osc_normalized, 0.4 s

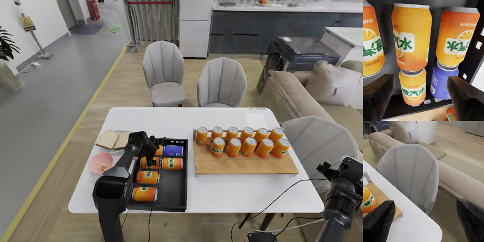R 247 -544 291, 61 -67 -44, -73 -69 4, 83. L 427 209 117, 24 -23 -94, 97 -1 25, 74. Camera -82 75 895, 70 0 -71, 1 -100 1

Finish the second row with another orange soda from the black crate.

[0.000, 0.000, 0.000, 0.000, 0.000, 0.000, -0.99, -0.009, 0.115, -0.011, 0.086, 0.024, 0.011, -0.76]
